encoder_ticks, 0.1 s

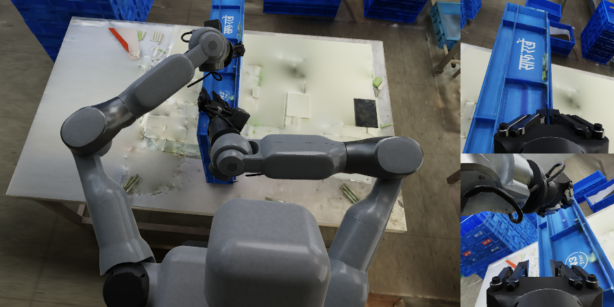R joints 47 68 -61 114 142 30 72, 545 114 438, 85 31 -43, 3 -84 -54, 35. L joints 134 65 -115 -70 -153 29 -55, 737 43 400, 66 -21 -72, 3 -95 30, 6. Camera -34 6 1282, 42 3 -91, 9 -100 1
2585,2819,1349,3350,3664,2389,2870,35,3572,2789,741,1257,308,2380,1417,6

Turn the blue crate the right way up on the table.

2572,2836,1335,3340,3649,2413,2864,34,3573,2789,743,1258,308,2380,1414,0
